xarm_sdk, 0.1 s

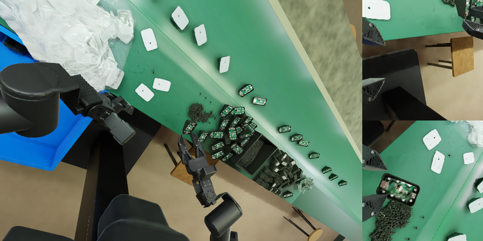R 246 -114 94, 47 42 -78, 67 -74 1, 42. L 175 155 93, -21 -60 -77, -97 23 9, 56. Camera 350 312 714, -9 -50 -86, 60 -72 35
right.set_servo_cartesian([245.6, -114.3, 94.1, 179.6, -38.8, 42.5])
right.set_gripper_position(329)
left.set_servo_cartesian([175.4, 154.9, 93.3, 173.6, -39.3, -99.2])
left.set_gripper_position(443)

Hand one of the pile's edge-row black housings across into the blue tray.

right.set_servo_cartesian([253.5, -88.7, 94.7, 179.5, -40.5, 48.5])
right.set_gripper_position(0)
left.set_servo_cartesian([205.1, 142.4, 101.5, 172.8, -39.2, -101.2])
left.set_gripper_position(452)
